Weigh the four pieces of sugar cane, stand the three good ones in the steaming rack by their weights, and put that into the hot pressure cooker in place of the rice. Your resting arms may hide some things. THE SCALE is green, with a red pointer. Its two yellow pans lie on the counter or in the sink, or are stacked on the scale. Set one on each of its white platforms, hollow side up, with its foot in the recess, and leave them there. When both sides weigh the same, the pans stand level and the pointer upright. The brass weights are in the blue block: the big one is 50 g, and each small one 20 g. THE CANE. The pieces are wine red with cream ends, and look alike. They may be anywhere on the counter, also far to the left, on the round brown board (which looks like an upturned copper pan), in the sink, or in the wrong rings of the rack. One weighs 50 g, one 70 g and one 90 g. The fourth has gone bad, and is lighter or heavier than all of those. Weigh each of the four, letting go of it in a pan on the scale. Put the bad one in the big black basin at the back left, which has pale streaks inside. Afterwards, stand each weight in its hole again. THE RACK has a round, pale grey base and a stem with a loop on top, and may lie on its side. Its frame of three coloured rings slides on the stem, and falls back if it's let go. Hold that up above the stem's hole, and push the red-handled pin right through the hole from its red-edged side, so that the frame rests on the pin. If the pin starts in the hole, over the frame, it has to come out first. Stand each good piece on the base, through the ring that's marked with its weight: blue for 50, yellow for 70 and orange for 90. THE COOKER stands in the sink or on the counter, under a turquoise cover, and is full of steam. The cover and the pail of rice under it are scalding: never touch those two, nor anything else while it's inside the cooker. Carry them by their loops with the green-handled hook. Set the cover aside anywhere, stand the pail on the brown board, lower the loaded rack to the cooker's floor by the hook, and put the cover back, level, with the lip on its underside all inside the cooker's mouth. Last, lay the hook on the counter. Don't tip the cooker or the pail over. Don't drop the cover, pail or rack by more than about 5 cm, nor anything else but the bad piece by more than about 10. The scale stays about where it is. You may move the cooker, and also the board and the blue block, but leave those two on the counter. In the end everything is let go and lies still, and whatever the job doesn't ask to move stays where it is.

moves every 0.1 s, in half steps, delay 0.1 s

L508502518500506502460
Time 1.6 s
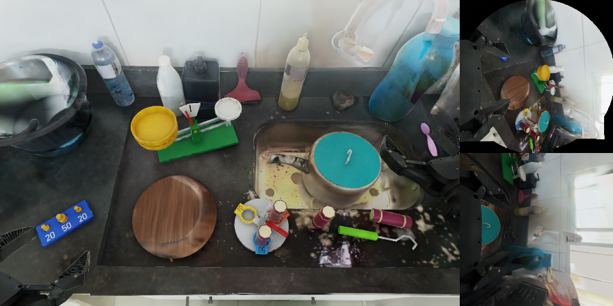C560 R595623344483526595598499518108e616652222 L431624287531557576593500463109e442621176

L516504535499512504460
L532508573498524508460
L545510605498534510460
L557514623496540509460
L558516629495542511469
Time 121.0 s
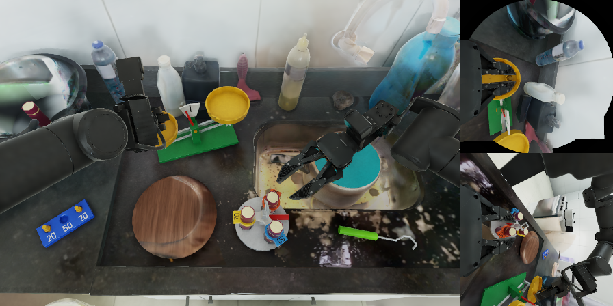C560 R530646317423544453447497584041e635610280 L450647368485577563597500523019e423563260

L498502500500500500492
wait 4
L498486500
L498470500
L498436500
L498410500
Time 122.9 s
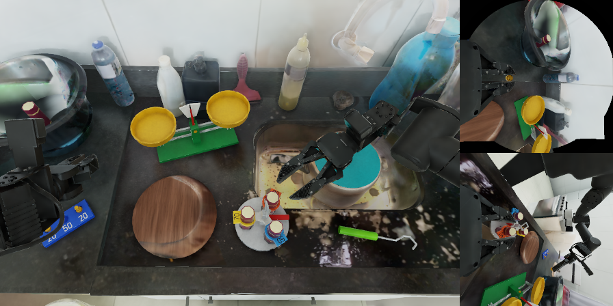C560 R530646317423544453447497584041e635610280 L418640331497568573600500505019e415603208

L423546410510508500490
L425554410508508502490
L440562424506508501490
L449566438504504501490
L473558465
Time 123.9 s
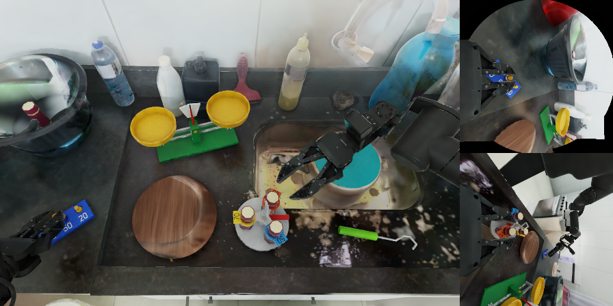C560 R530646317423544453447497584041e635610280 L398661308503562579600500496019e429611182

L500496502
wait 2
L500504500
L500510498
L501516496
L501516496
L501512496
L501510494
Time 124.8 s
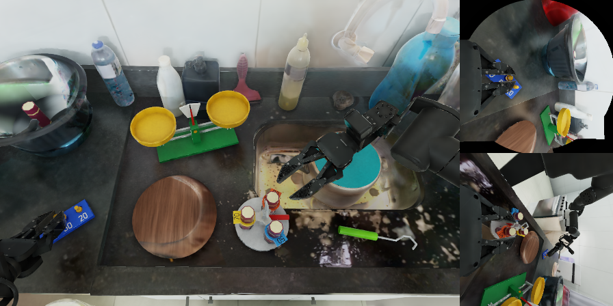C560 R530646317423544453447497584041e635610280 L398663308503561579600500496019e429611182

L499508494496500499490
L501508494492500500490
L500504500485500501490
L500506502479500501490
L500506502477500501490
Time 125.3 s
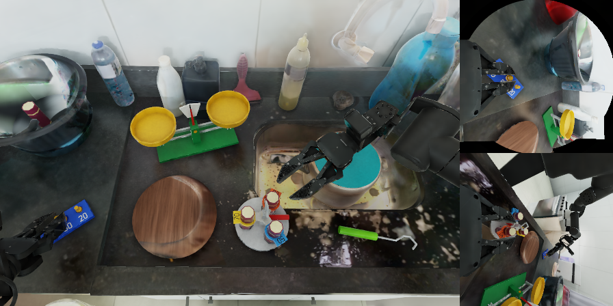C560 R530646317423544453447497584041e635610280 L398664308503567574600500496019e427609184

L500504502479500501490
L500506502485500501490
L500506502490500500490
L500504502
hold
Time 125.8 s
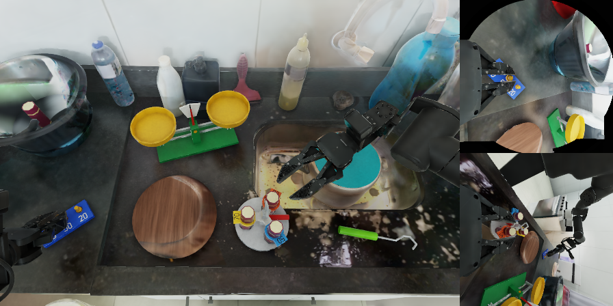C560 R530646317423544453447497584041e635610280 L398665308503576565600500496019e421605191

hold
hold
R486496499494504492492 L500502500500498500515
R472492497490510483492 L500502500500498500515
R461484493487520468494 L500480500500500500512
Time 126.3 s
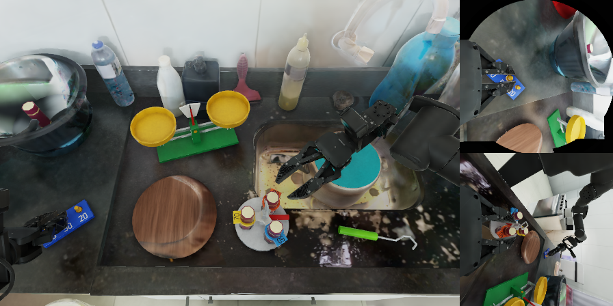C560 R529647317424546454449502586038e635608281 L398665308502577564600500496024e420604191

R460482488482528455500 L502458499500500500505
R493486480489526444500 L500444502
R524498475493524437500 L500446502
R566512473502520433500 L500468502
R594522469506514432500 L500488502
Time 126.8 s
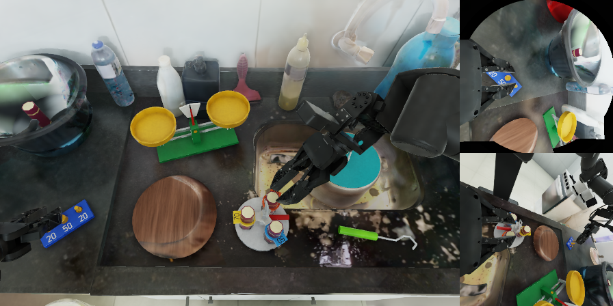C560 R529647313443574464481531593034e632594288 L398656308502577564600500497032e420603192

R619530467510510432500e491444512
R629534467511506435500
R635538469513506437500
R635538469513504437500
R633532476512504439500
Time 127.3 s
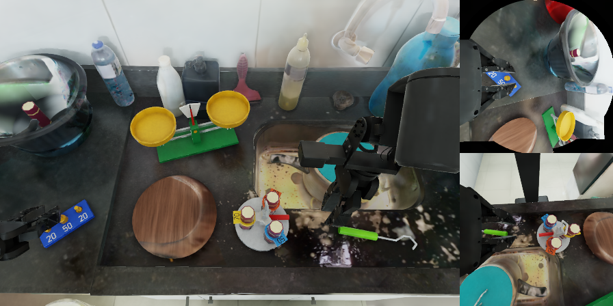C560 R560656303492596474508526596034e628578291 L398655308502576564600500496032e419602192

R633528485514506442500
R601520491510506459500
R565514495506504475500
R530506497501502488500e484476500
R510502500e488482499
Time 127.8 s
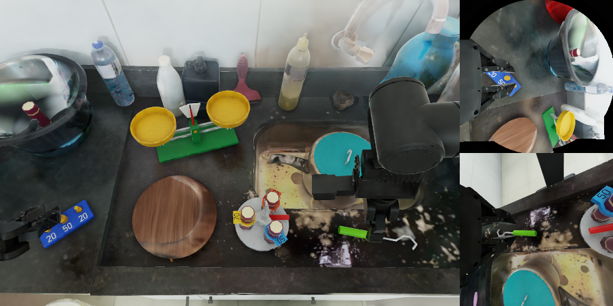C560 R584663299526594481519515597034e620562292 L398655308502576564600500496032e419602192

R505498505
hold
hold
hold
R502512499
R502522499
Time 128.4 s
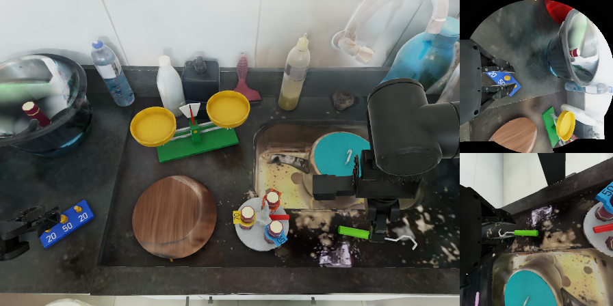C560 R585663299528594481519514597034e619560292 L398655308502576564600500496032e419602192

R507542496e489500504
R510558494e486502505
R515544495
R509528496
R502514499500500498466e487494501
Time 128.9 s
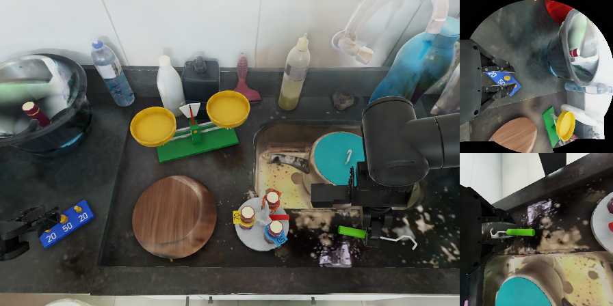C560 R586672298527594481519514597034e618561293 L398655308502576564600500496032e419602192

R500506500500500498466e487488501
R503500505502500499476
R501500502502500500482
R500500500500500500482
R500500500500500500482
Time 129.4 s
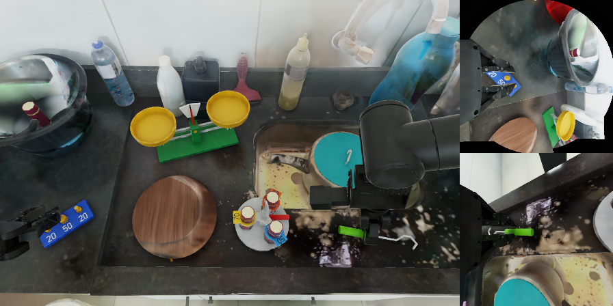C560 R586674298528594481519514597019e616560293 L398655308502576564600500496032e419602192

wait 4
R500482500
R500466500
R478448515510504509490
R461440528521508517490e513428470
R435436550538514530490e533424458
